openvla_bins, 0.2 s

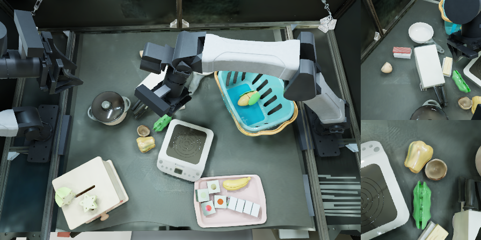R -25 -53 704, -29 58 77, -76 -62 18, 45. L -271 -116 576, 72 -18 67, 45 86 -26, 47. Camera 768, -1 -28 -96

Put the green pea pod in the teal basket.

114 146 133 132 126 130 153 128 128 128 128 128 128 162
